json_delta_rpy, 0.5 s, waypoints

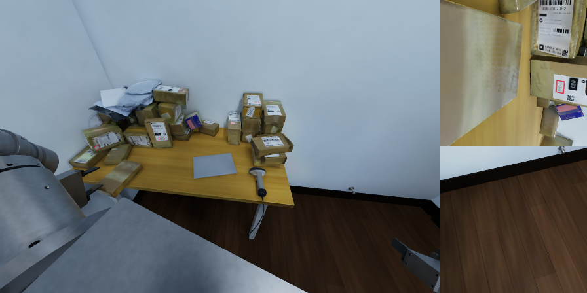R 440 -454 119, 78 -2 -62, -2 -100 1, 78. L 232 702 101, 85 32 -42, 39 13 91, 78. Base. Head 24 40. Camera 76 22 645, 69 31 -65, 41 -91 0

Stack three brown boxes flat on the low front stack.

{"right": {"position": {"x": 0.0, "y": 0.5, "z": -0.2}}, "left": {"position": {"x": -61.1, "y": -5.6, "z": -62.0}, "rotation": {"roll": 5.8, "pitch": -16.7, "yaw": -2.6}}, "base": {"forward": 0.0, "left": 0.0, "turn_left": 0.1}, "head": {"pan": -0.1, "tilt": -0.1}}
